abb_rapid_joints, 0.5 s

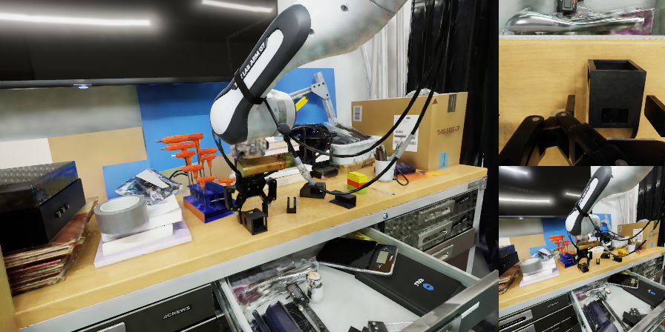R joints 16 30 -1 -97 0 128 11, 655 167 370, 0 0 -100, -5 100 0, 67. Camera 98 374 652, 91 -34 -23, -36 -93 -7
MoveAbsJ [15.5,30.5,-1.4,-96.8,0.2,128.2,11.0], vmax, fine, tool0;
g_MoveTo 66.9;

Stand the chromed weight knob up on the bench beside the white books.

MoveAbsJ [15.6,27.4,-1.4,-97.0,-0.1,125.4,11.2], vmax, fine, tool0;
g_MoveTo 66.3;
